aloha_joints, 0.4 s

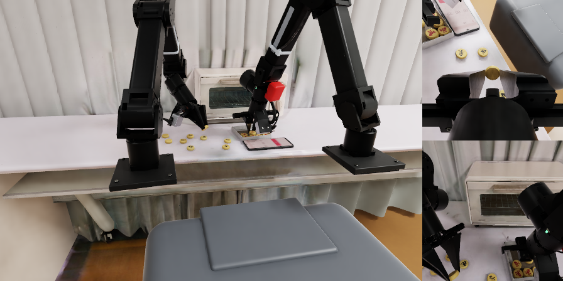R joints 22 116 55 -6 6 -165, 373 -107 16, 37 4 -93, 12 -99 0, 16. L joints -14 132 88 -73 34 -67, 286 84 73, -52 -49 -71, -83 50 26, 25. Camera -470 174 352, 91 -14 -40, -15 -99 0
[-0.247, 2.304, 1.537, -1.276, 0.589, -1.172, 0.30, 0.392, 2.027, 0.964, -0.110, 0.102, -2.876, 0.19]

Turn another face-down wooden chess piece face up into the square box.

[-0.297, 2.543, 1.657, -1.607, 1.163, -0.829, 0.17, 0.384, 1.978, 0.886, -0.068, 0.099, -2.881, 0.19]
